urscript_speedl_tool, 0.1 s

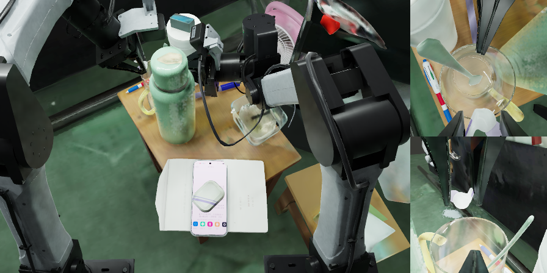R -72 587 418, -99 13 9, 9 -2 100, 0. L -138 562 413, 43 90 -1, 17 -9 -98, 27. Camera 718, -2 91 41, 100 2 0

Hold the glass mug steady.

speedl(in_tool([-0.019, -0.003, 0.000, 0.00, 0.00, 0.00]), a=5) # right
rq_move(254) # right
speedl(in_tool([0.005, -0.007, 0.055, 0.03, 0.01, 0.02]), a=5) # left
rq_move(192) # left
